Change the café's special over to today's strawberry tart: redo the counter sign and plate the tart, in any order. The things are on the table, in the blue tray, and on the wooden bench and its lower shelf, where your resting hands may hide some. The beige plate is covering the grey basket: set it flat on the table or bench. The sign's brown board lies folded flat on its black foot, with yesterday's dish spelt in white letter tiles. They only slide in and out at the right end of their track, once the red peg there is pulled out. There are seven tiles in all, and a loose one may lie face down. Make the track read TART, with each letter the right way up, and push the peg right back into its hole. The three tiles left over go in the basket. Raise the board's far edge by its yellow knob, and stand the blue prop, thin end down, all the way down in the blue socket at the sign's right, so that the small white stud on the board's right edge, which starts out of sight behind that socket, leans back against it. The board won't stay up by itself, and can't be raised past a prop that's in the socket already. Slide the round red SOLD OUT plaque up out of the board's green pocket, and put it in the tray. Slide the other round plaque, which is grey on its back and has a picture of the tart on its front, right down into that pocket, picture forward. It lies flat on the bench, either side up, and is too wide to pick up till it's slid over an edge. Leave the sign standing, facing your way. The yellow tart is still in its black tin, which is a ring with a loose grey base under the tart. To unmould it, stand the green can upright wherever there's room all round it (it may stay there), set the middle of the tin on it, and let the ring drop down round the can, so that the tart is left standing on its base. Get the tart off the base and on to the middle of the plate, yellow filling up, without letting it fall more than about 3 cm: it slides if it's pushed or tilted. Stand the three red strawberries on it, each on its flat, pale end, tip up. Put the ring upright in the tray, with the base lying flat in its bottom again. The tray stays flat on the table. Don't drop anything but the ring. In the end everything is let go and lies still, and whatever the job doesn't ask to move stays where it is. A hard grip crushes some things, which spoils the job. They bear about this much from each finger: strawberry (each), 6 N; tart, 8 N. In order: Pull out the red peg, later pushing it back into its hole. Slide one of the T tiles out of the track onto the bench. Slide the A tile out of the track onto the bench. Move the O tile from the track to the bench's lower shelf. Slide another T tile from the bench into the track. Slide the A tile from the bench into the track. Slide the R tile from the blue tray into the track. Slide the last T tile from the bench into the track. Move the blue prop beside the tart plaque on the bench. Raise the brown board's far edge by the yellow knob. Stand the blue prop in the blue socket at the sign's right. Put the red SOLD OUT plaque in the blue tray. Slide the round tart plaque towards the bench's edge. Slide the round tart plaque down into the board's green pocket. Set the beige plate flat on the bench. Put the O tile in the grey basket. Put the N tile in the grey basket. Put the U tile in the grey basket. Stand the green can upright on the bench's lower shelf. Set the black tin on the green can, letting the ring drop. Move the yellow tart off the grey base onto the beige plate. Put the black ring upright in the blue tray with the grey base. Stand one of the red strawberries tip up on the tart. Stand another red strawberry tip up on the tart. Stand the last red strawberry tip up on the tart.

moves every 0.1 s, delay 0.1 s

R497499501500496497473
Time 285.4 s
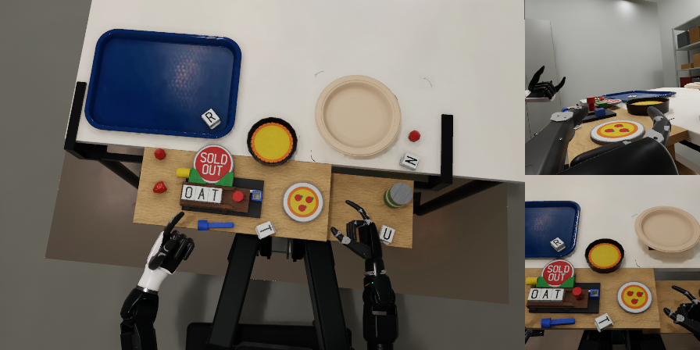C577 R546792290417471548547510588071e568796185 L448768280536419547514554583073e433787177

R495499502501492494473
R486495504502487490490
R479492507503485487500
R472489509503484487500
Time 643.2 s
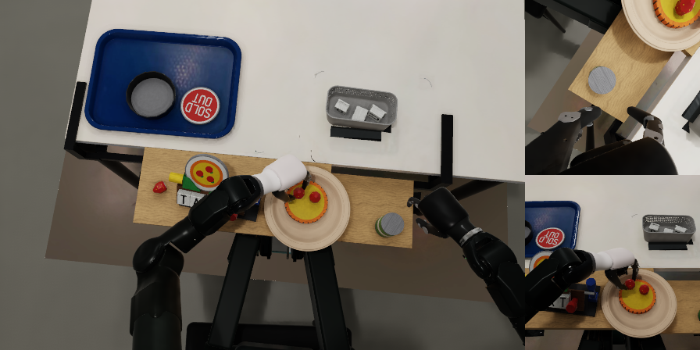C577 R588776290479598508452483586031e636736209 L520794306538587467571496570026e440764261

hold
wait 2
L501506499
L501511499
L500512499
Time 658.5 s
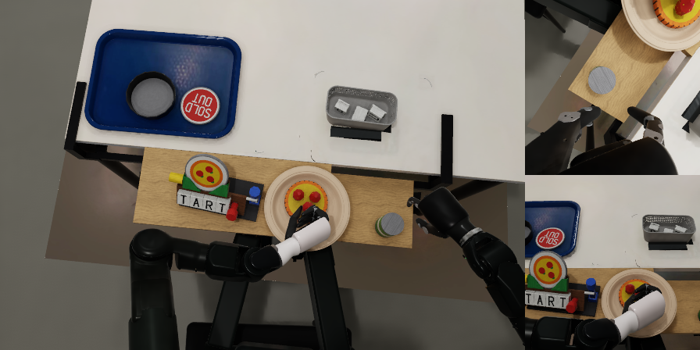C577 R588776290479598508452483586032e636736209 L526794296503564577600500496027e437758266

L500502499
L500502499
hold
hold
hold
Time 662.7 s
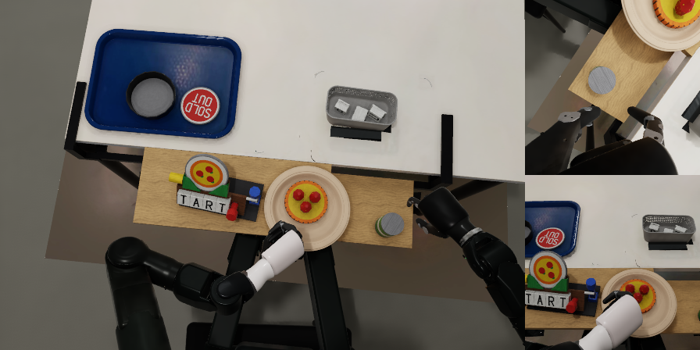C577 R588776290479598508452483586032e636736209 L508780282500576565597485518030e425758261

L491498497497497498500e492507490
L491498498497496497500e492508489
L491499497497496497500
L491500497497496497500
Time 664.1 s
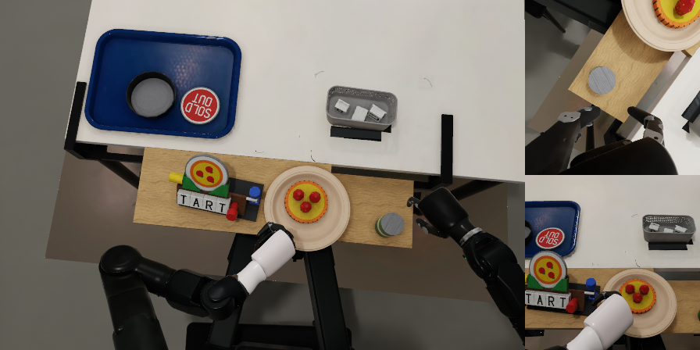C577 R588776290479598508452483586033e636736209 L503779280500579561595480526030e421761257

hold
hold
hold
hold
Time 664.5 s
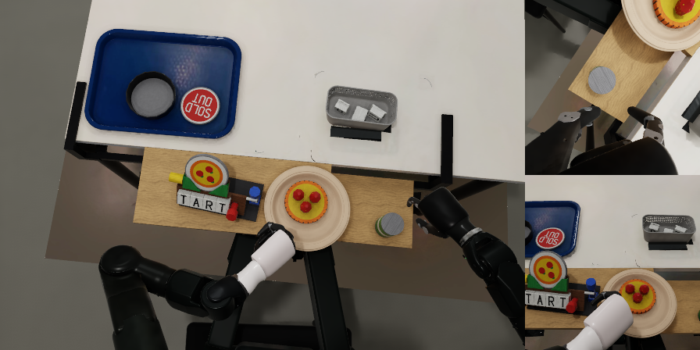C577 R588776290479598508452483586033e636736209 L503779280500579561595480526030e421761257

hold
hold
hold
hold
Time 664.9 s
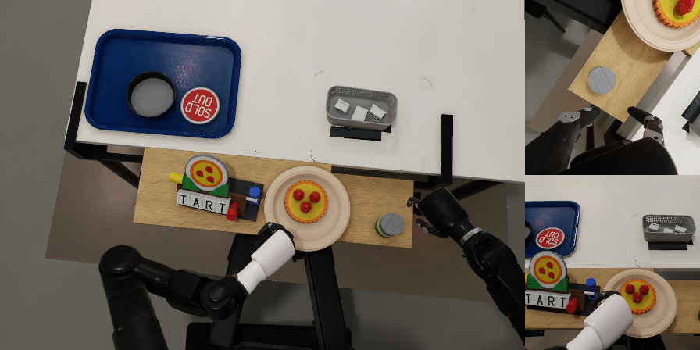C577 R588776290479598508452483586033e636736209 L503779280500579561595480526030e421761257

done
